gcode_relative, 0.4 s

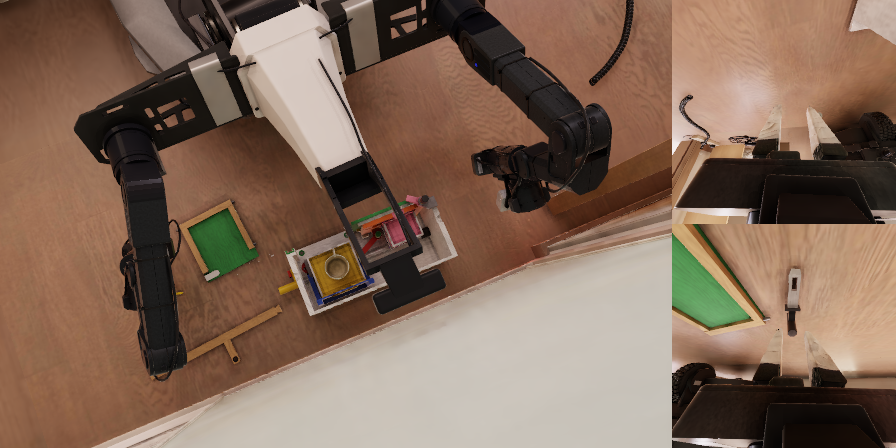R 1 -441 74, -36 10 -93, -27 -96 1, 25. L 166 327 219, -28 2 -96, -22 -98 4, 29. Camera 328 -115 1494, -13 6 -99, 42 91 0

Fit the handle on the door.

T1 G91 G1 X-5.9 Y0.4 Z-14.0 A0.0 B0.0 C0.0 S26.6
T2 G91 G1 X0.0 Y0.0 Z0.0 A0.0 B0.0 C0.0 S28.7
